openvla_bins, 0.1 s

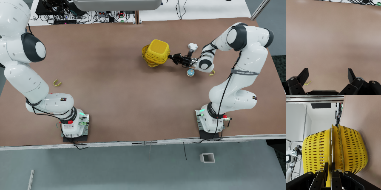R 229 -325 1294, -94 -32 16, 2 38 92, 11. L -561 -564 1055, 3 33 94, 99 -11 1, 88. Camera 1197, -1 -37 -93

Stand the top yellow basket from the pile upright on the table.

128 128 128 128 128 128 0 128 128 128 128 128 128 255
